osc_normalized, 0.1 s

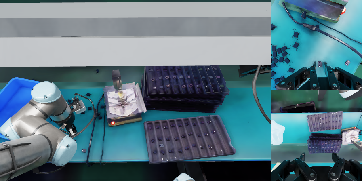R 370 -377 424, 46 -2 -89, 2 100 -1, 88. L 389 222 19, 0 0 -100, -87 -50 0, 29. Camera 74 -57 758, 59 -1 -81, -1 -100 0

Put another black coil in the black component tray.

[0.000, 0.000, 0.000, 0.000, 0.000, 0.000, -1.00, 0.000, 0.000, 0.000, 0.000, 0.000, 0.000, 0.34]
